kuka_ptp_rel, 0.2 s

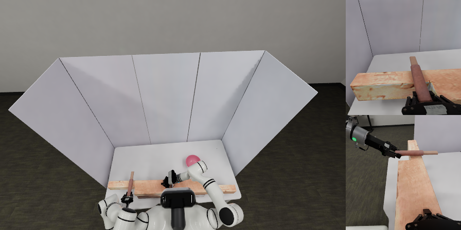R joints 99 110 128 -70 -76 48 -163, 281 94 157, 1 72 -70, 100 -2 0, 0. L joints -26 -89 -126 88 46 -108 192, 218 358 158, 86 -3 -51, -3 -100 0, 30. Camera -77 34 1421, 66 -4 -75, -5 -100 1

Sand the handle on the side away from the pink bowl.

L: PTP_REL {A1 -0.55, A2 -0.63, A3 -0.36, A4 1.55, A5 -0.55, A6 -0.43, A7 1.50}
L: GRIP(0.0)
